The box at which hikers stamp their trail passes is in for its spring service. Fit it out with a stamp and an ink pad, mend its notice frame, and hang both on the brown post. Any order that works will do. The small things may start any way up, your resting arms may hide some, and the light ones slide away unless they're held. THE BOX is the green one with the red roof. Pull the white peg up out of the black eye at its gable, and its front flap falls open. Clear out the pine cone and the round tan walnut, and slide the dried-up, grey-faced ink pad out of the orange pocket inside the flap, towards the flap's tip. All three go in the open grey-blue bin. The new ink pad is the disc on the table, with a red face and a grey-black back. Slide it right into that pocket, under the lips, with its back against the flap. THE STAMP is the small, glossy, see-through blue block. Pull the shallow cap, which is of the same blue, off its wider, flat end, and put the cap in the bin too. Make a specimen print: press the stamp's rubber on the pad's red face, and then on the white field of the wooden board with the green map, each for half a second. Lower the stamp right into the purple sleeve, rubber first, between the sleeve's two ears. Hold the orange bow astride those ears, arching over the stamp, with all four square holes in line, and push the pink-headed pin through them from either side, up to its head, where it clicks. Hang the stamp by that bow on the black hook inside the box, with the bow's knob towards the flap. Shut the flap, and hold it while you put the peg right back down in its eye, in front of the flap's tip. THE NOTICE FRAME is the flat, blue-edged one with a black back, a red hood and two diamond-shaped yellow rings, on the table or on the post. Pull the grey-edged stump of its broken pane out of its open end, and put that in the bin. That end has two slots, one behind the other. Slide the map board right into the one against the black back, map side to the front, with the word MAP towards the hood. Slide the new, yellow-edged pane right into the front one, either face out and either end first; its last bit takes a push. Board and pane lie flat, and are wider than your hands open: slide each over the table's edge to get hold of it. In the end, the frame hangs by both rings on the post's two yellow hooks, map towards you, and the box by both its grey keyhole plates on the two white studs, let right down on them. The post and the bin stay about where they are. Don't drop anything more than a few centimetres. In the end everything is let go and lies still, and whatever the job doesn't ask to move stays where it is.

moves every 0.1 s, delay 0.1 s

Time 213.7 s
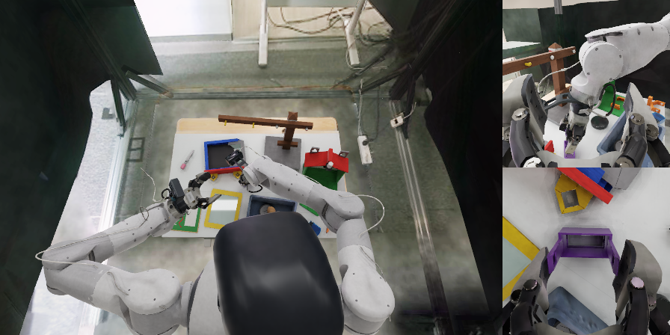C567 R492796365480595526578499563065e570725306 L470735336585468542544500410084e377699266

R499502498500499500513
R498502498
R499502498
R499501498
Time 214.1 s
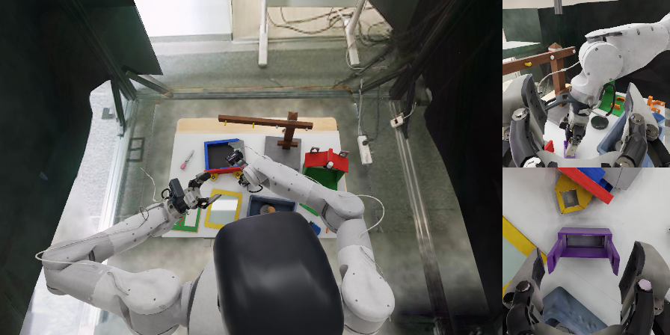C567 R492796364480595526577499563079e571725306 L470735336585468542544500410084e377699266

R499501499
R499502499
R499502499
R499501499
R499501498
R499501498
R499501498
R499502499
R499502499
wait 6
R506480494
R513460488
R523470492502502501507
R530491494503503502507
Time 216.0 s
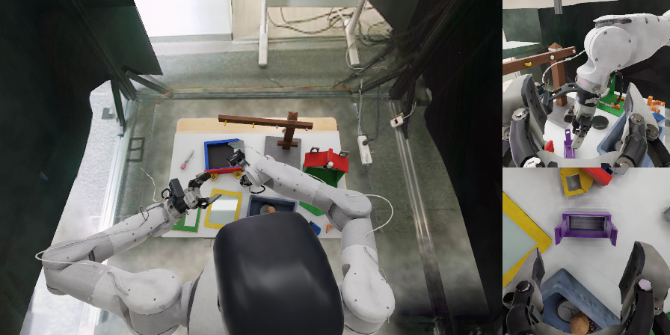C567 R494789361481595525577499564079e575723307 L470735336585468542544500410084e377699266

R534503492502504502500
R533505492502503502506
R533506493503503502506
R533508493502504502500
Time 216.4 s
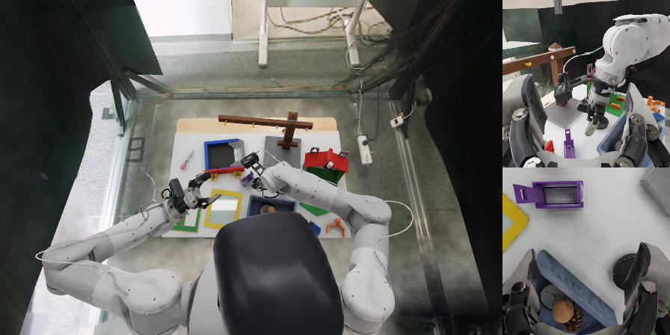C567 R508788358479593531580498559089e591724301 L470735336585468542544500410084e377699266

R533508492502504502507e530509477
R534508492502504502506e530509475
R530508492502504503500
R519504495501502502500
